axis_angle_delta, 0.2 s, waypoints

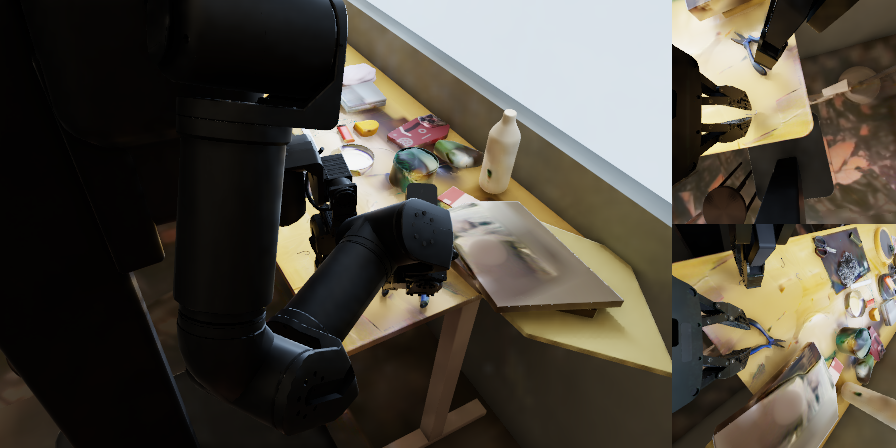R 293 -106 31, 25 43 -87, 86 -51 0, 37. L 180 -33 19, 0 1 -100, -98 21 0, 14. Camera -119 -624 783, 33 66 -68, 89 -45 0

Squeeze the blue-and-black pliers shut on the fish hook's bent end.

right position: 0.0 0.0 0.0; gripper: 3.7
left position: -0.1 0.0 -0.2; rotation: 0.48 0.73 0.49 0.2; gripper: 1.5
